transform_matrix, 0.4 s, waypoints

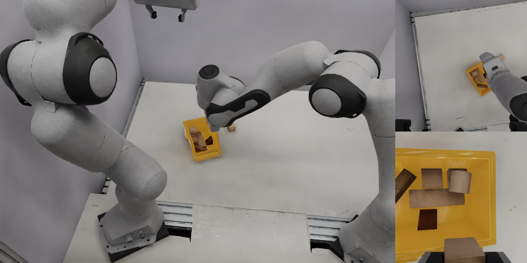R 430 181 131, 23 1 -97, 91 36 22, 30. L 425 319 562, 0 -1 -100, -15 -99 1, 78. Camera -434 123 993, 67 8 -74, 11 -99 0
right matrix: -0.351 0.908 0.229 0.430 0.933 0.359 0.006 0.181 -0.077 0.216 -0.973 0.131; gripper: 0.030
left matrix: 0.989 -0.150 -0.003 0.425 -0.150 -0.989 -0.005 0.319 -0.002 0.006 -1.000 0.562; gripper: 0.078

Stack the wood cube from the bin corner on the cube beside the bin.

right matrix: -0.366 0.911 0.189 0.469 0.928 0.373 -0.001 0.102 -0.072 0.175 -0.982 0.141; gripper: 0.020
left matrix: 0.989 -0.150 -0.003 0.425 -0.150 -0.989 -0.006 0.319 -0.002 0.006 -1.000 0.562
